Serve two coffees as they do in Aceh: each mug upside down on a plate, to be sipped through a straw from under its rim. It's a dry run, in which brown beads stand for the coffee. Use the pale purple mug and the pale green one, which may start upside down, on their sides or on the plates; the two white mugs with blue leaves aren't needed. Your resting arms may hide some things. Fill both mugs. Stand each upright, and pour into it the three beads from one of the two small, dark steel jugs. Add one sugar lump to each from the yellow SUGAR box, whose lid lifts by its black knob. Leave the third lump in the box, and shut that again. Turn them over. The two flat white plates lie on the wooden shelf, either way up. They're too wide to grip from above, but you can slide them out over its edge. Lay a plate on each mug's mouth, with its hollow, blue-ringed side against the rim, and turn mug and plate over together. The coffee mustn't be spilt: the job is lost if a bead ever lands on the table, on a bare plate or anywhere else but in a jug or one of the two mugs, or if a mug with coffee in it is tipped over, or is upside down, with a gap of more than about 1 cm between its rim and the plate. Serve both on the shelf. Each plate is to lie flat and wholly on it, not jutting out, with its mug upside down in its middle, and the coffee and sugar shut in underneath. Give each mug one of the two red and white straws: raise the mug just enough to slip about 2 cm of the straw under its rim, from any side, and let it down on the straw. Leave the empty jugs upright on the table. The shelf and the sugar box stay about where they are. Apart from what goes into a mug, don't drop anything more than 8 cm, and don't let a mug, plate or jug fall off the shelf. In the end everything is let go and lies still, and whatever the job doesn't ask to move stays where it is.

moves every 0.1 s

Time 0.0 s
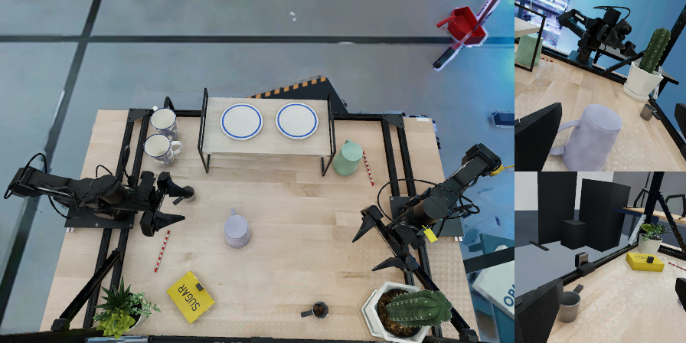C566 R573711288416509446445484582080 L460709320600503492493461408080

R477484504503510503460 L513505497508502514500
R454468508505521506460 L525510493515504528500
R442459510506526507468 L531511491518506534500
R442463510507526505487 L531515491517507536500
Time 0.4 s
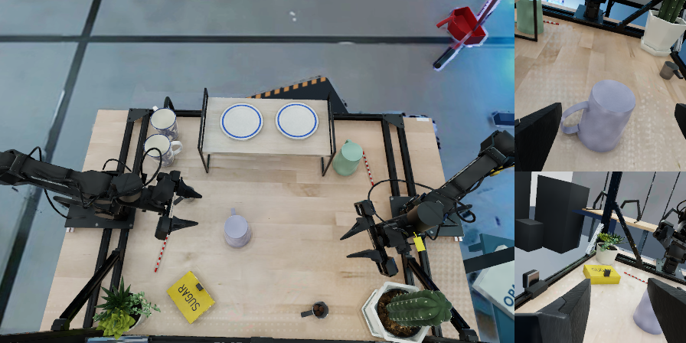C566 R559700291406505467467476591040 L467712318594534490499476403080

R443466510508526503500 L531517492516508537500
R444465510508527502500 L530517491515510537500
R444465510508527501500 L529516491513511537500
R446466510508526501500 L528516492511512537500
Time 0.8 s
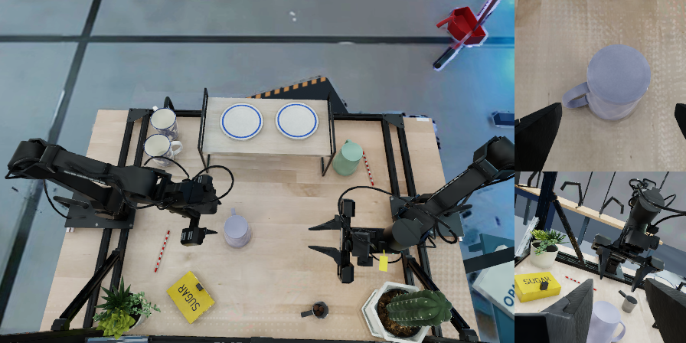C566 R533686295400505508506462592036 L480721314556583493491497400080

R458473508507521501500 L521512494507509528500
R470482505505515500500 L515508496505507520500
R486492502502507499500 L507504498502503510500
R496498500 L503500499500501503500
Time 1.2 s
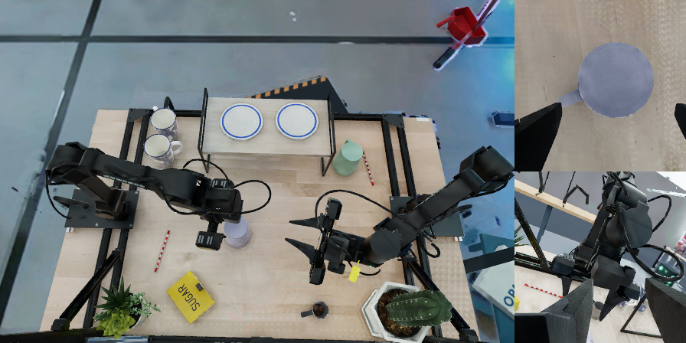C566 R523680297404504526522456587036 L485724312533594494483500401080

hold
hold
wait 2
L507511499
L515521497
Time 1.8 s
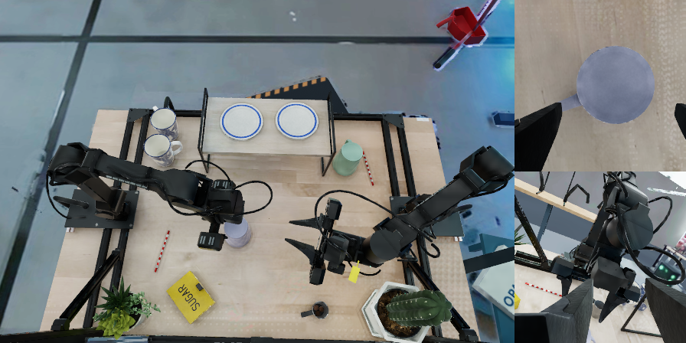C566 R523680297404504526522456587036 L486725312534594494483499401080

L514525497
L511524499
L507520499
L506515499
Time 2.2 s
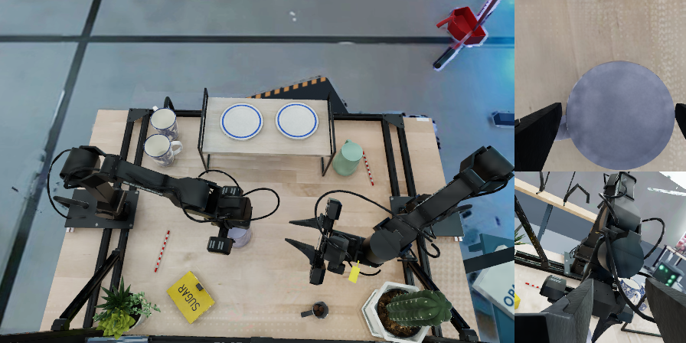C566 R523680297404504526522456587036 L491735311534594494483499401080

L503508499
L501504500
L499501500500500500460
L499501500500500500460
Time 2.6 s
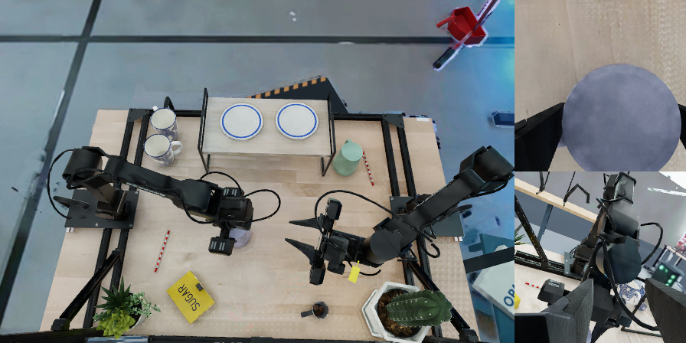C566 R523680297404504526522456587036 L492737311534594494483499401073

L500501500500500500460
L500500500500500500460
L499500500501500501460
L500500500
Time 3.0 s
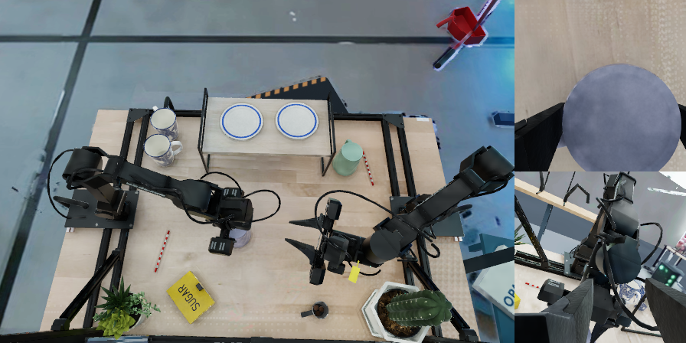C566 R523680297404504526522456587036 L492737311533594494483500401073

hold
hold
hold
L501485501498497493490
L501469502496495487490
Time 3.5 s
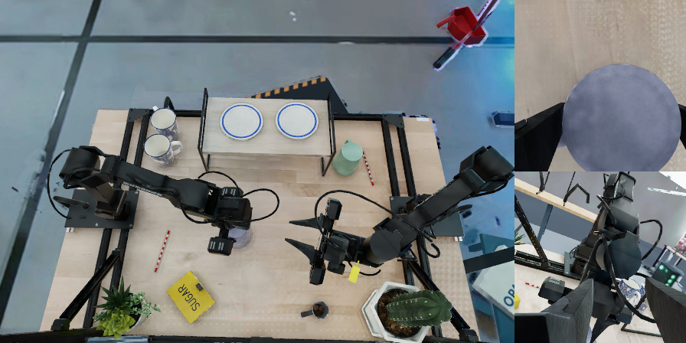C566 R523680297404504526522456587036 L492733311538592493485499401073

L503458501492490475490
L504457502490487467490
L504457502486486464490
L504456502484487464490
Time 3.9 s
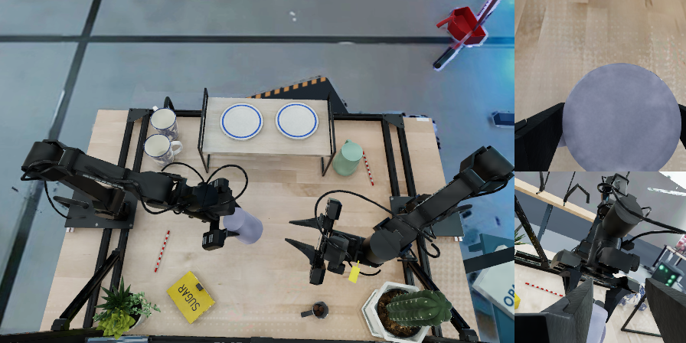C566 R523680297404504526522456587036 L494718312571570492498490401073

L503457502482488464490
L502457502481490464490
L502456503479492464490
L501457502478494465490
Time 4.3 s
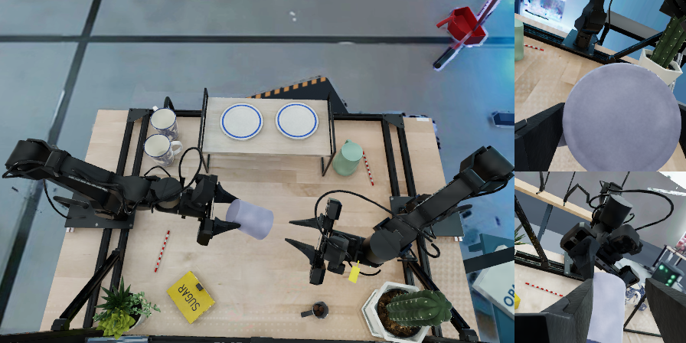C566 R523680297404504526522456587036 L496699313598519492500460408073

L500458502477496465490
L500458503477497465490
L499462503479499469490
L499467502481501473490
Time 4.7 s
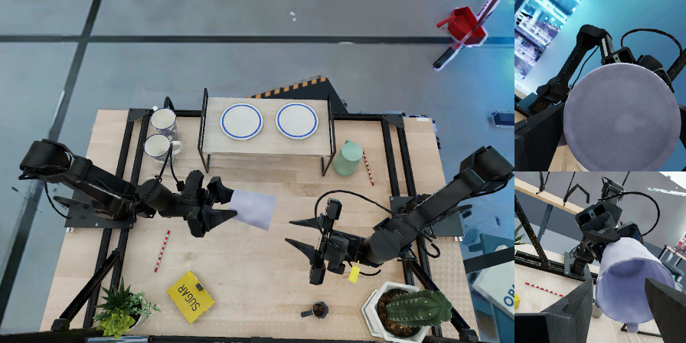C566 R523680297404504526522456587036 L496683314596472498480438424073

L500482501489501484490
L499492500495500493490
L500497500
hold
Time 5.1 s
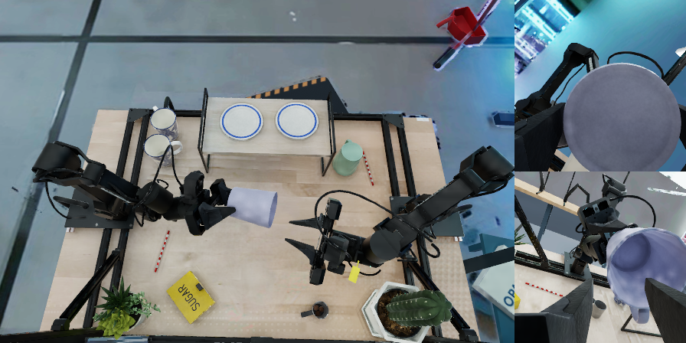C566 R523680297404504526522456587036 L497680314593462500473434429073

hold
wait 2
R486504504503498501500
R471508508506496501500
R467507509506496501500
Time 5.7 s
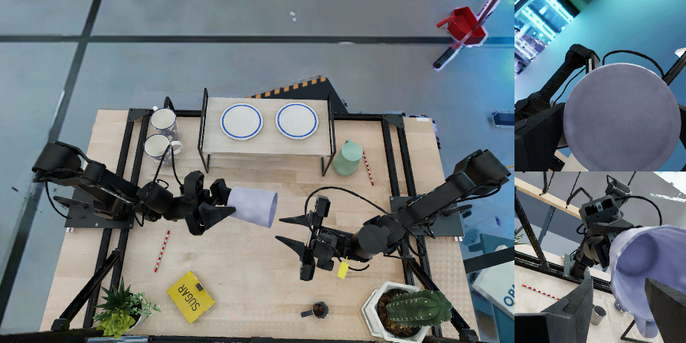C566 R516682299403503523519452586036 L497680314593462500473434429073

R471505506504498501500
R479502504
R484501504
R492500502500499500464
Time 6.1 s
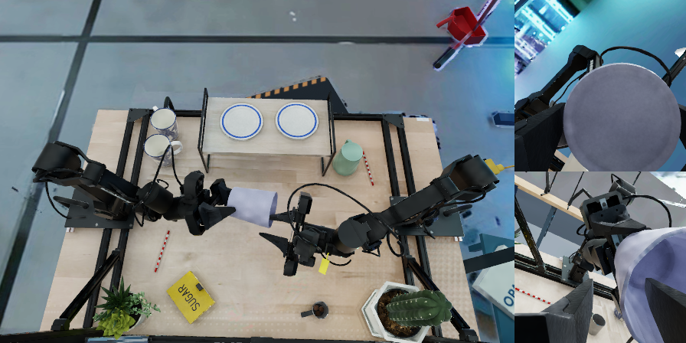C566 R508684300402502522518450585030 L497680314593462500473434429073

R497500501500499500464
R499500500500500500477
hold
hold
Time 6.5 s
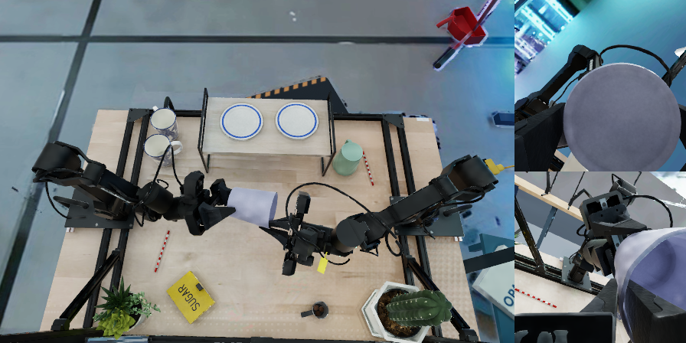C566 R508684301402502522518450585004 L497680314593462500473434429073

hold
hold
hold
L500499501500500500514
L500501500500500500507
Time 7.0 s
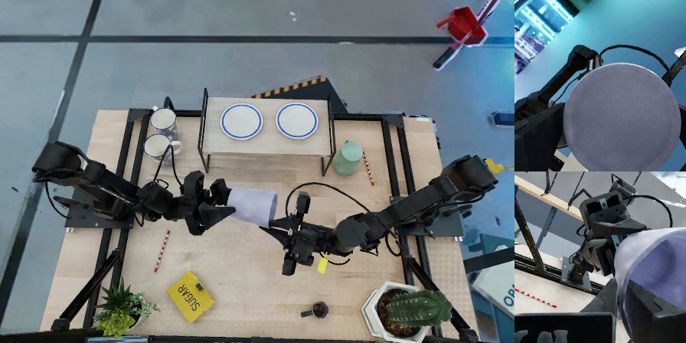C566 R508684301402502522518450585004 L497679314592462500473435429075

L500501500500500500506
hold
hold
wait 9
R506506502500499495497 L485504501500501503500
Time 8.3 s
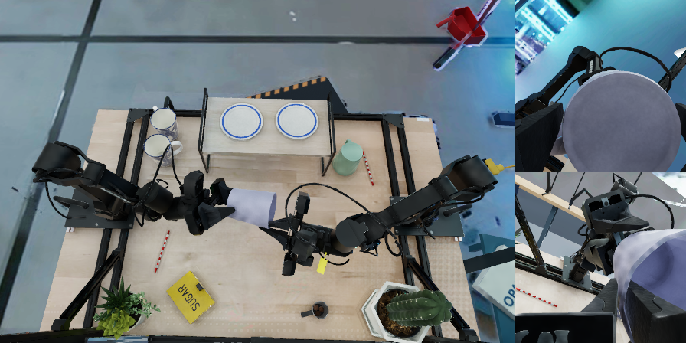C566 R508684301402503521517450585004 L495679314592462500473435429078

R512512504500499490497 L471509502501503505500
R512529513497498478497 L473521492502508517460
R509544520496498468497 L480528482502512527460
R508550524492501462497 L486536475502514535470
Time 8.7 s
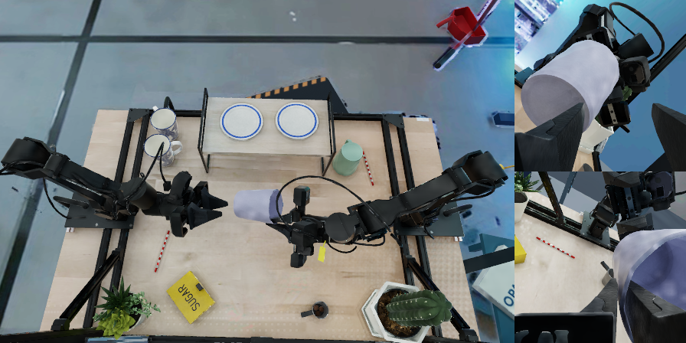C566 R512697306409536519499452588004 L486689310599489488484430430043

R508550524491503460497 L488538472502515538489
R509547523488507461497 L488536471501514539500
R509548522487510462497 L487536472500512540500
R509544521486514463497 L486536472500510540500
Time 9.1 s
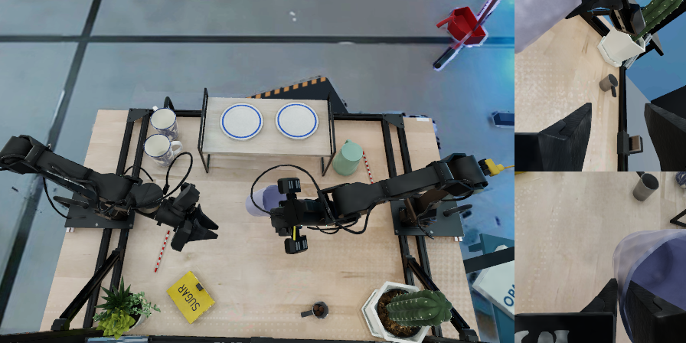C566 R516715316443580517488472595004 L481704299586541471510429430037

R509542520485516464497 L486537473500509541500
R509539519487516468497 L486537472500508541500
R508538517488516470497 L486536473501506542500
R505531510492511481497 L485535473502504542500
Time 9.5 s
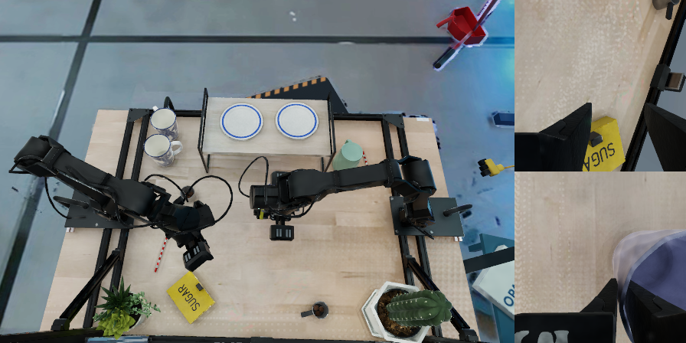C566 R520730323485598509503491600004 L474718288547582466541446427037

R502526505495506490497 L485534473502502542500
R500519502499502496497 L485534473504500542500
R499513500 L485533474505499541500
R500505500500500500525 L486529478506498536500
